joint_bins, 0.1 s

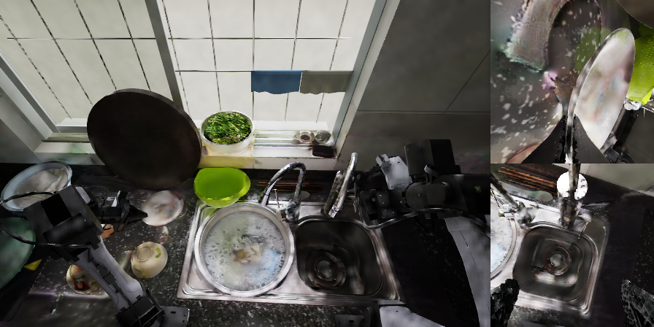R joints 3 66 89 -82 0 -12, 237 -293 313, 50 3 -86, 22 -97 10, 94. L joints 43 115 72 -60 47 14, 310 426 66, 38 -65 -66, 39 -53 75, 7. Camera -110 24 832, 67 4 -74, 4 -100 -2

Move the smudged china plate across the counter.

139 123 125 128 132 130 255 129 123 125 123 129 131 0
